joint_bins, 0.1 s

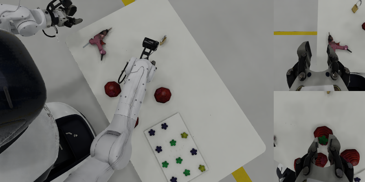R joints -26 -100 37 -42 -60 5 58, 528 86 59, 34 26 -90, 60 -80 0, 29. L joints 127 -30 -104 -117 29 15 -6, 356 434 152, 82 2 -58, 2 -100 0, 55. Camera 306 -177 1107, 10 17 -98, 86 -52 0

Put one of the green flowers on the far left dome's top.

128 127 128 132 128 127 125 37 128 128 128 128 128 128 128 116
